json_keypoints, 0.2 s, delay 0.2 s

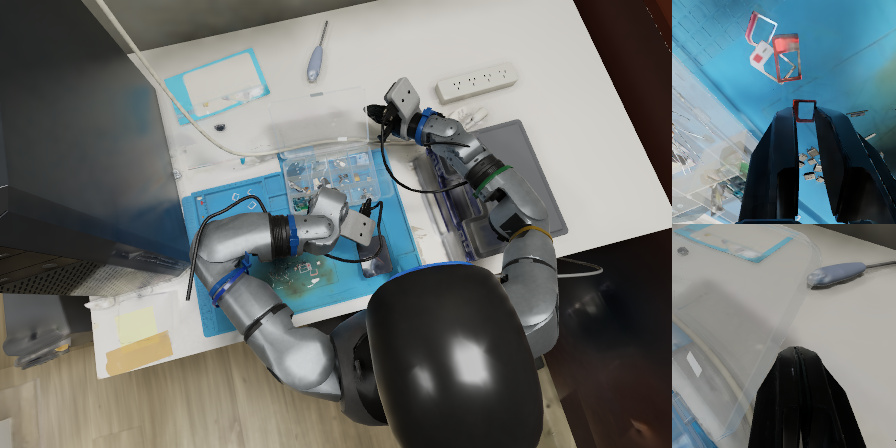R 433 -55 71, 66 66 -36, 70 -71 -2, 0. L 219 80 30, 2 7 -100, -86 50 2, 11. Camera 78 84 709, 21 -4 -98, -20 -98 0
{"right": {"points": [354.3, -134.2, 113.5, 426.1, -47.5, 70.8, 440.2, -61.7, 70.4]}, "left": {"points": [217.0, 71.8, 150.1, 205.7, 87.9, 30.7, 232.5, 72.4, 30.1]}}

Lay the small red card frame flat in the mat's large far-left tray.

{"right": {"points": [378.2, -106.1, 108.4, 448.9, -18.5, 65.7, 463.1, -32.5, 65.4]}, "left": {"points": [243.3, 148.2, 167.1, 233.3, 157.8, 47.5, 253.1, 155.2, 47.3]}}
